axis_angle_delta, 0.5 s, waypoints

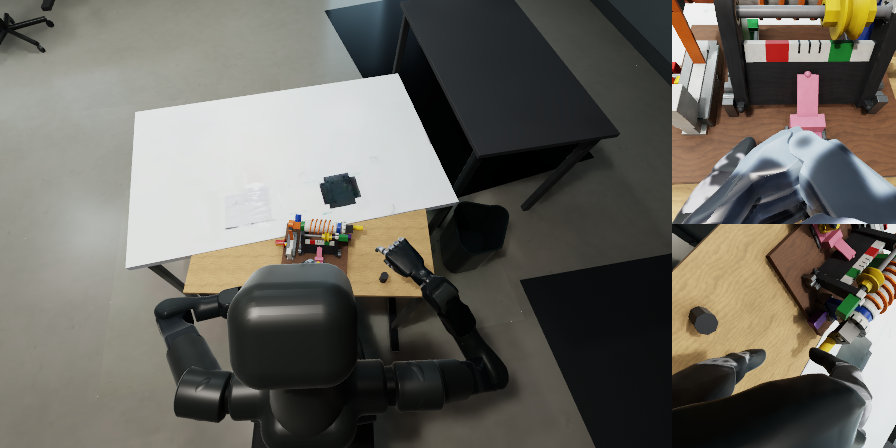R 372 -209 160, 35 43 -83, 57 61 56, 35, tips -22 103 165, -24 158 181, -27 98 112, -46 102 113, -63 103 107. L 393 14 55, 68 -11 -73, -13 -99 3, 46, tips 47 103 159, 50 171 163, 42 111 103, 62 113 95, 77 117 89. Camera -27 -37 1125, 47 -3 -88, -4 -100 2

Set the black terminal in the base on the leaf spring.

right position: -2.3 -0.9 -4.5; rotation: -0.60 0.58 0.54 27.8; gripper: 3.9; thumb: 0.0 0.0 0.0; index: 0.0 -0.1 0.0
left position: 3.5 13.0 6.0; rotation: 0.21 -0.50 0.84 1.2; gripper: 5.2; thumb: 0.0 0.1 0.0; index: 0.0 0.0 0.0; ring: 0.0 0.0 0.0
